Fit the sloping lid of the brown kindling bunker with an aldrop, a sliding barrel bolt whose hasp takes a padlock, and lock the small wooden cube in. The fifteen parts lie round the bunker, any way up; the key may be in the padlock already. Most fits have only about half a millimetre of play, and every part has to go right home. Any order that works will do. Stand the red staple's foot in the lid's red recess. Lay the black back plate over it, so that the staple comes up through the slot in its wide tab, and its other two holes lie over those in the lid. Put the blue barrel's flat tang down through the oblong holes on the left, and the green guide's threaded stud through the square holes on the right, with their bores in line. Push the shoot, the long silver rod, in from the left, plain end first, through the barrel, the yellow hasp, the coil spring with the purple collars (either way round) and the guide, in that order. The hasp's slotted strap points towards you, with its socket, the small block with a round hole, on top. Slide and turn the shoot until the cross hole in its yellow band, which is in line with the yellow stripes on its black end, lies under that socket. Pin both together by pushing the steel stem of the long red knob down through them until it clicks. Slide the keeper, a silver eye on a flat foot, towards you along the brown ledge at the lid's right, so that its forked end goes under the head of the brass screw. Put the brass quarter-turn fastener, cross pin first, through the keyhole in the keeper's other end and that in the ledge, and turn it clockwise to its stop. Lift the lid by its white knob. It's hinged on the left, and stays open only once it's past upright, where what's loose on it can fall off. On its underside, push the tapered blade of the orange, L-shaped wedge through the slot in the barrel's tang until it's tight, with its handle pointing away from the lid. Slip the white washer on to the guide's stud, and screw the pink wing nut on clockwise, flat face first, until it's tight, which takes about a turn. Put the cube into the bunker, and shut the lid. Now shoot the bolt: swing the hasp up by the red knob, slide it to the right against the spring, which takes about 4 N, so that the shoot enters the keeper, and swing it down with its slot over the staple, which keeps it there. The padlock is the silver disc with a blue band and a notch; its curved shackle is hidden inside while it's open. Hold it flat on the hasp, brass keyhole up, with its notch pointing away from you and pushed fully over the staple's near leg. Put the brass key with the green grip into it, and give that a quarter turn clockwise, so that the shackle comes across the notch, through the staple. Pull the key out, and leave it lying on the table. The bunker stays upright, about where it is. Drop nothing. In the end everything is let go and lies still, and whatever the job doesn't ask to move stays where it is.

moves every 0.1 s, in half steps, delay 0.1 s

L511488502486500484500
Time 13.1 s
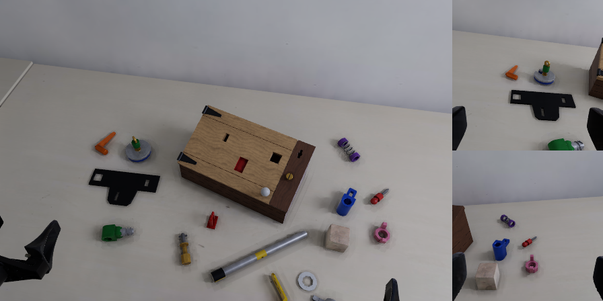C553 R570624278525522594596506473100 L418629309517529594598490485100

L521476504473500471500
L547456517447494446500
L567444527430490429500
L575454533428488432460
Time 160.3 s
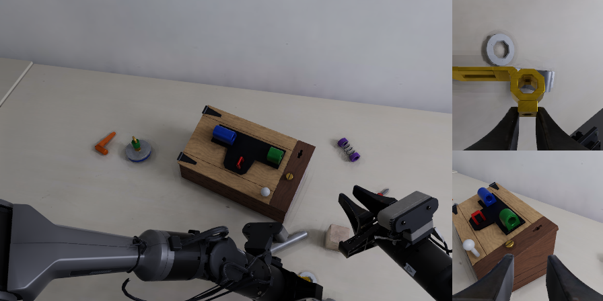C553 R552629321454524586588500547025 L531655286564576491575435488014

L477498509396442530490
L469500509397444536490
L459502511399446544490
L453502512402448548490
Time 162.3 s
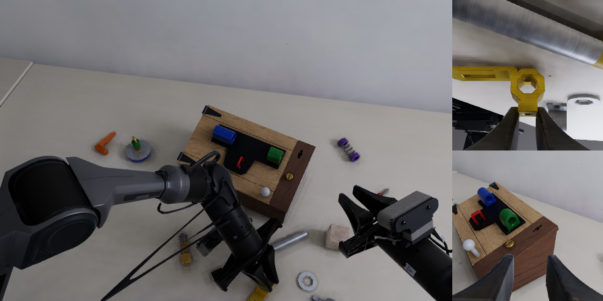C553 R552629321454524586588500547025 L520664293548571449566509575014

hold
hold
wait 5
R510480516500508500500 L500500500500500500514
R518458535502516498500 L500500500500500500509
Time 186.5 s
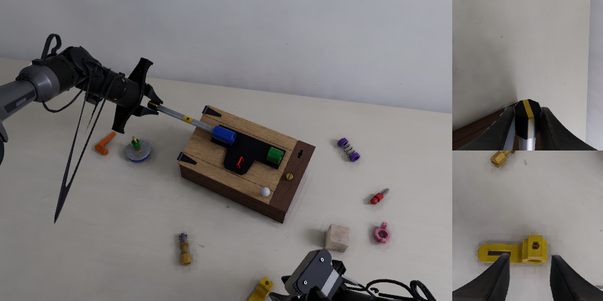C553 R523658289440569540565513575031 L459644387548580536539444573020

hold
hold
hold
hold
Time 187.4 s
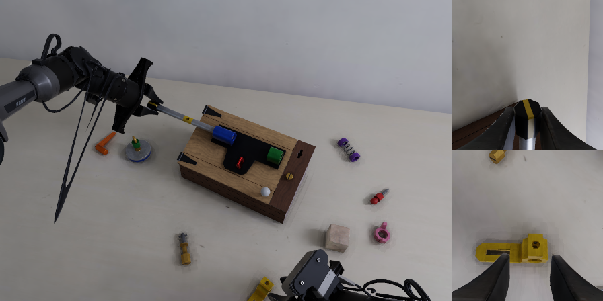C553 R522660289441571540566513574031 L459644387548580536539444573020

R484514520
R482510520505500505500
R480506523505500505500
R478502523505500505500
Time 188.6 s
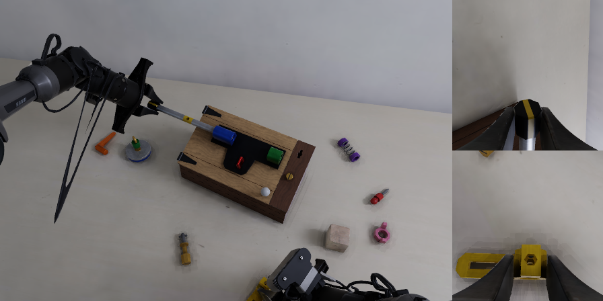C553 R518666293442571540566512574025 L459644387548580536539444573020

R494490509503500503476
R495492507
R497496503
hold
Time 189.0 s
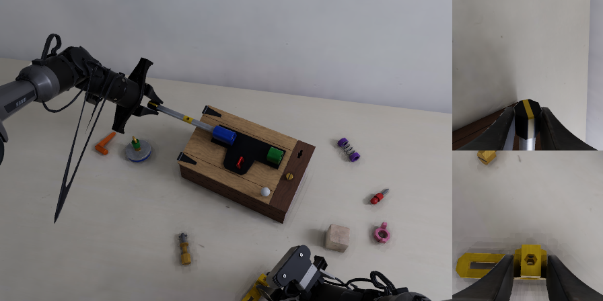C553 R517665294441570541566513574025 L459644387548580536539444573020

hold
hold
R500498500502498500514
R500498500502498500508
R500498500502500500506
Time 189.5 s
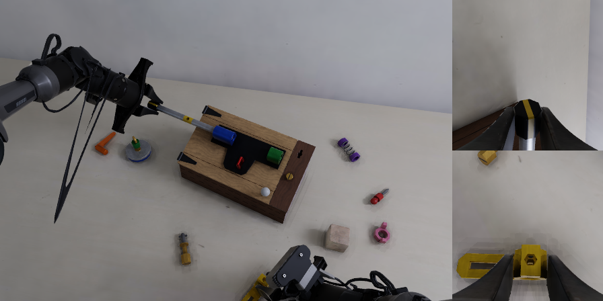C553 R517665294441570541566513574034 L459644387548580536539444573020

hold
hold
hold
R509492496
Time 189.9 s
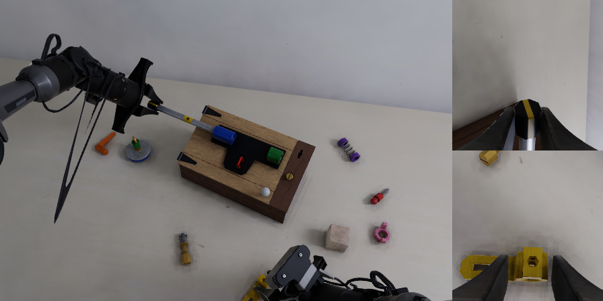C553 R517665294441569541566512575033 L459644387548580536539444573020

R518484490
R523482485
R526486478494502499500
R526490476493502497500
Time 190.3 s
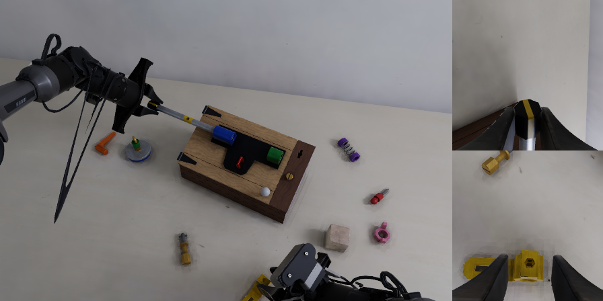C553 R519660294439567543565511575033 L459644387548580536539444573020

R528492476493502497500
R526496476493502497500
R524498478493502495500
R517502484493502495500
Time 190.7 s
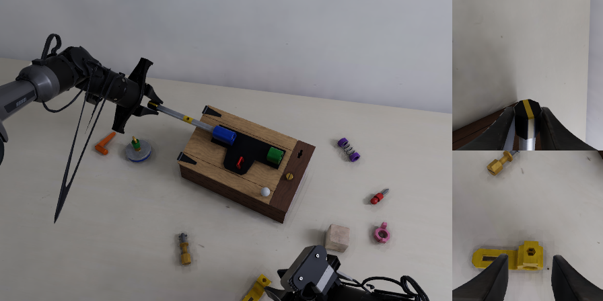C553 R521657291439567542565512575033 L459644387548580536539444573020

R514508489493502497500
R512510491495504497500
R511510494495504497500
R509510492
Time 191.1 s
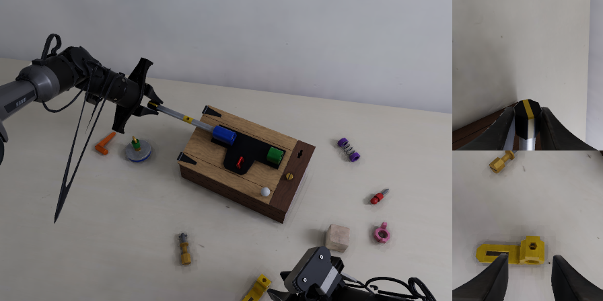C553 R522657290439568541565512575033 L459644387548580536539444573020

R509510494
R507508494
R505506497
R503504497
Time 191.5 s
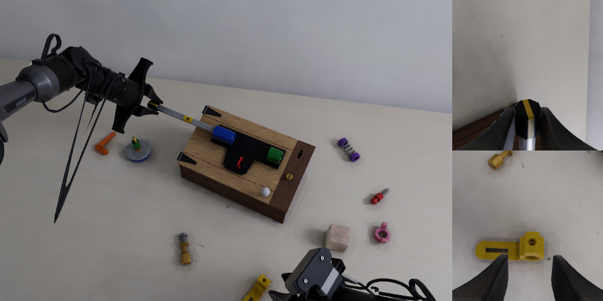C553 R523658290440569541566513574033 L459644387548580536539444573020

hold
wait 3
R504492499
R505482497
R509472494
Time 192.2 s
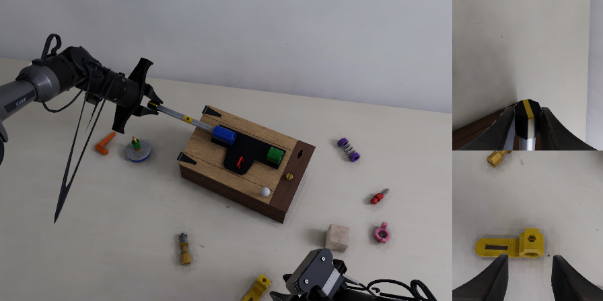C553 R523657289440569541566513574033 L459644387548580536539444573020

R509468494
R499480504
R488494513
R484508520
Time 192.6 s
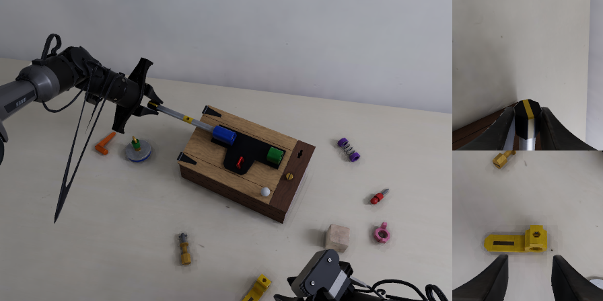C553 R524654288441570540566514574033 L459644387548580536539444573020

R484518520
R488520519
R491518516
R494512511
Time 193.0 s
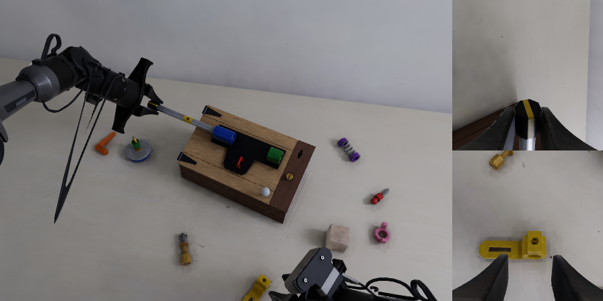C553 R522657290441569541566513574033 L459644387548580536539444573020

R495506507
R495502505
R495500503
R495500503
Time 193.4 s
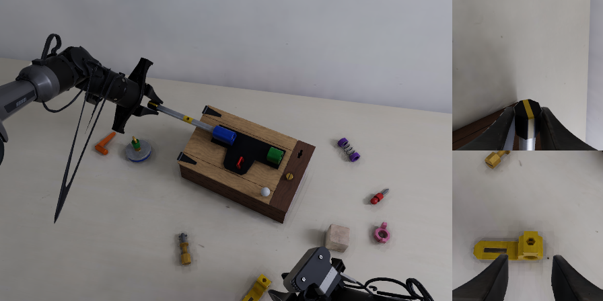C553 R522658290441570541567513574033 L459644387548580536539444573020

R493500504
R495500503
R497498505
R499498504
R499498504
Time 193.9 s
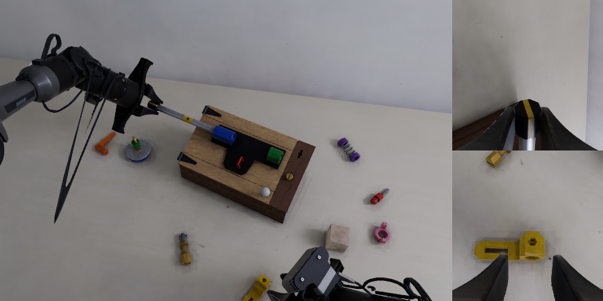C553 R522658290441570541566513574033 L459644387548580536539444573020

R498498502
hold
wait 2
R493502504
R489508506502500500500
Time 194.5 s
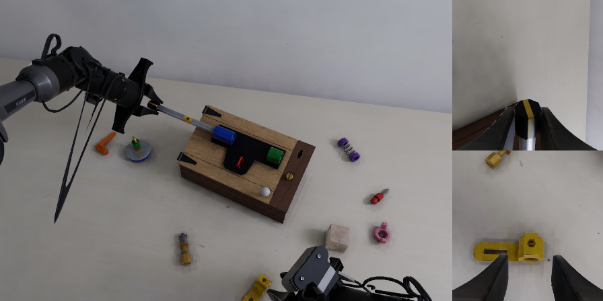C553 R522658291441569541566513574033 L459644387548580536539444573020

R486512511
R486516513
R486516513502500500500
R484516512
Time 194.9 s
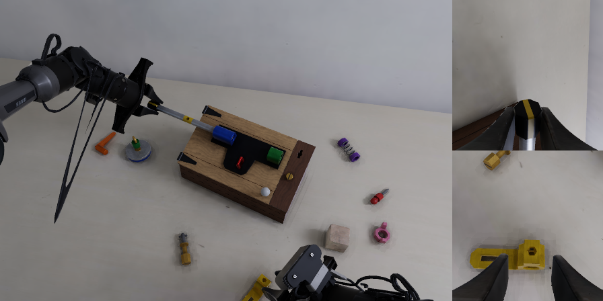C553 R519661293441569541566512574033 L459644387548580536539444573020

R484514512
R484514512
R486514511
R486514509
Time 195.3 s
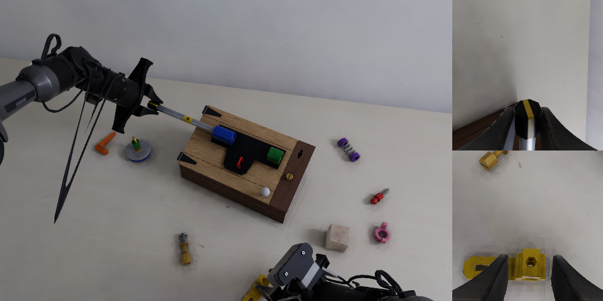C553 R517664294441569541566512574033 L459644387548580536539444573020

R491510506
R495504503
R498500500502500502467
R498500500502500502467
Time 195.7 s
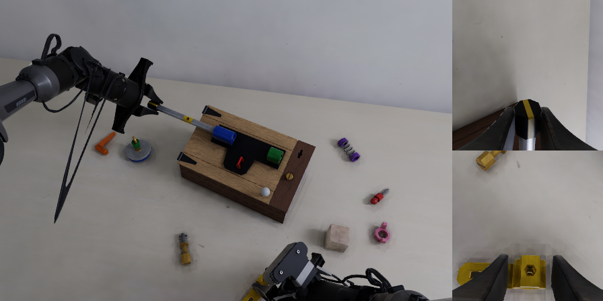C553 R516665295441569542566512574019 L459644387548580536539444573020

R498500498502500500482
R499500496500500500488
R499500496498500500488
R501500496498500500488
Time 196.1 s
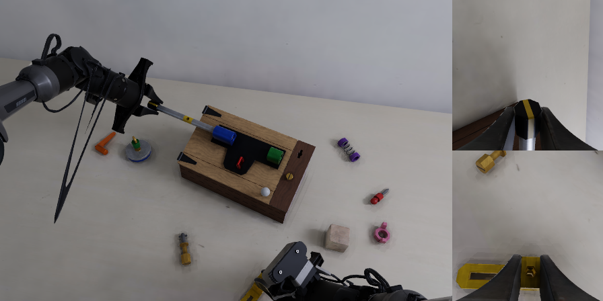C553 R516665296441569543566511574014 L459644387548580536539444573020

R501500496
hold
hold
hold
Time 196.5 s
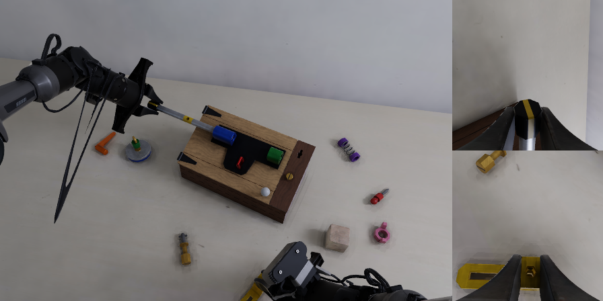C553 R516665296441569542566512574014 L459644387548580536539444573020

hold
hold
hold
hold
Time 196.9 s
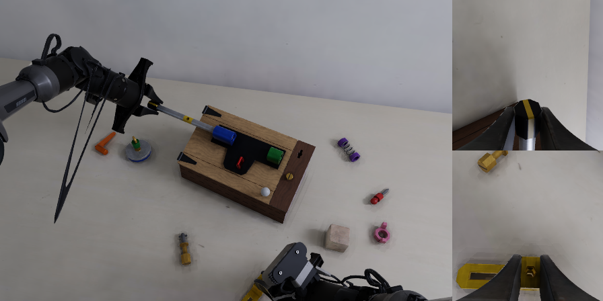C553 R516665295441569542566512574014 L459644387548580536539444573020

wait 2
R500486500
R500470500
R502446508504502499490
R504428518508502498490
R511402561526508497490
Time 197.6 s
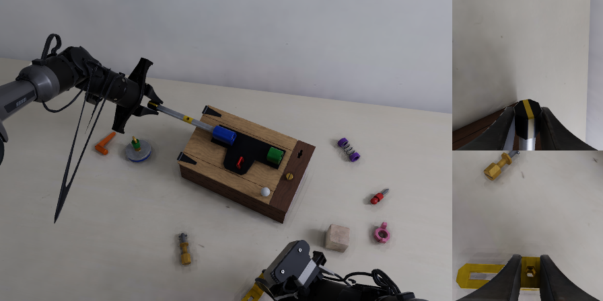C553 R516657295441568543566511574014 L459644387548580536539444573020

R519384596543512493490
R528372621555516488490
R535368627556520486490
R544370630555524482490
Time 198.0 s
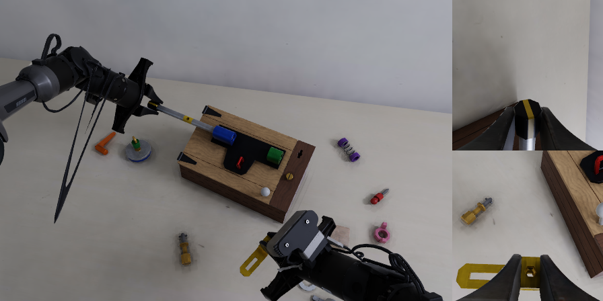C553 R518639311447557562570489570014 L459644387548580536539444573020

R550372628553528480490
R559380631544532474490
R563386630537534472490
R556414619522530469490
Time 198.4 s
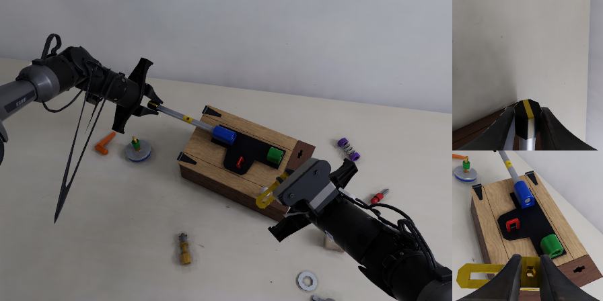C553 R527619332465543584577462551014 L459644387548580536539444573020

R543442607508524470490
R519472590492514473490
R500490578485506477490
R482506557482498481490
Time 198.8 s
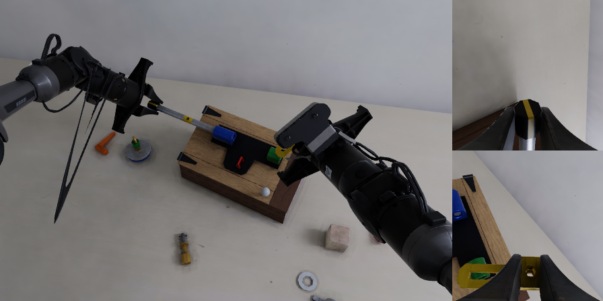C553 R532612348481546587574448543014 L459644387548580536539444573020

R467510538481488490490
R448516534478478494490
R413524533477462499490
R388532532476452503490
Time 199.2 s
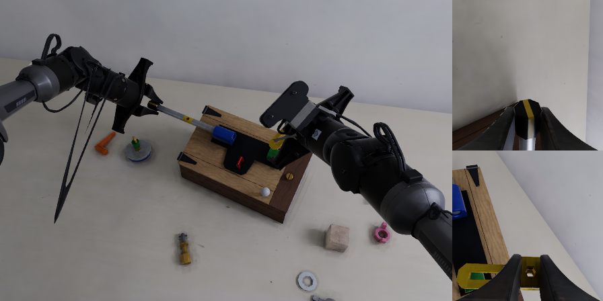C553 R526615354476557579566450556014 L459644387548580536539444573020

R376550520477444507490
R374562513477444509490
R408568511484456510490
R439566513488470509490
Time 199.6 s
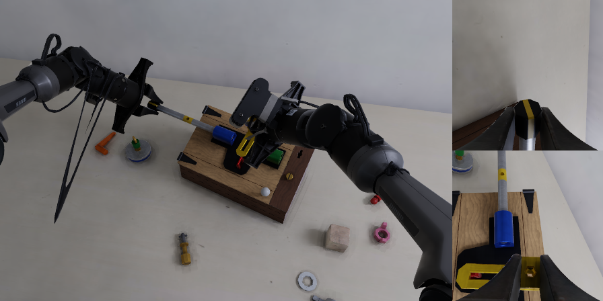C553 R508625356454565560548461579014 L459644387548580536539444573020

R470554515495484507490
R487540517499494506490
R500526518
R506522519
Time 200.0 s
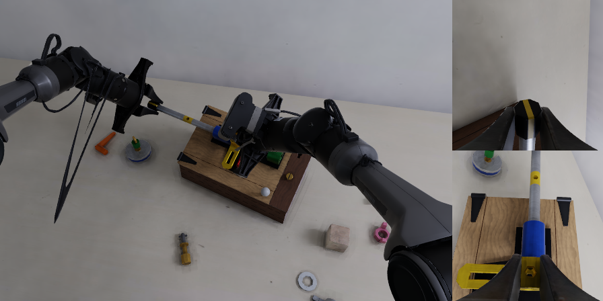C553 R504633357448565555542464583014 L459644387548580536539444573020

R507516515
R506510511
R506504507
R506502507
